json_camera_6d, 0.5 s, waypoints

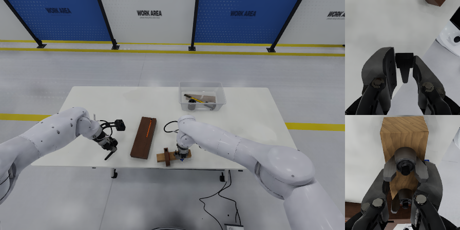R 44 206 778, -8 58 81, 14 81 -57, 37. L -303 173 768, 31 62 72, 52 53 -67, 19. Camera 808, -1 -56 -83
{"right": {"position": [0.044, 0.206, 0.778], "rotation": [0.987, -0.069, 0.145, 0.140, 0.810, -0.569], "gripper": 0.037}, "left": {"position": [-0.303, 0.173, 0.768], "rotation": [0.796, -0.585, 0.158, 0.521, 0.528, -0.670], "gripper": 0.019}}

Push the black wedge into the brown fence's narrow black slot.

{"right": {"position": [0.044, 0.206, 0.778], "rotation": [0.987, -0.071, 0.144, 0.141, 0.811, -0.568], "gripper": 0.000}, "left": {"position": [-0.173, 0.141, 0.709], "rotation": [0.622, -0.691, -0.368, 0.309, 0.648, -0.696], "gripper": 0.000}}
